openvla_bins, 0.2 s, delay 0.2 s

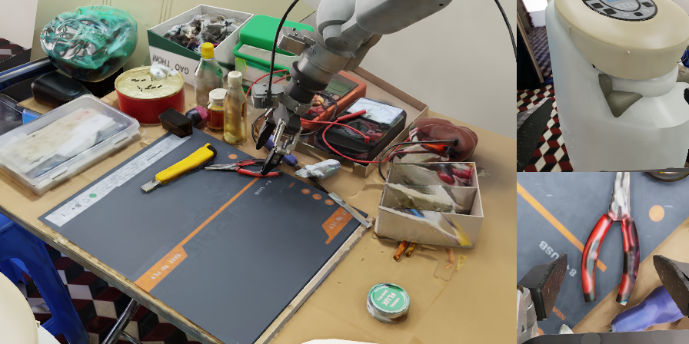R 6 -24 1119, -43 74 52, -14 -62 77, 75. L -196 294 484, -76 -15 64, 62 -47 63, 100. Camera 712, 0 -78 -63

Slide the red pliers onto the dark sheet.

128 128 128 128 128 128 87 128 128 128 128 128 128 255
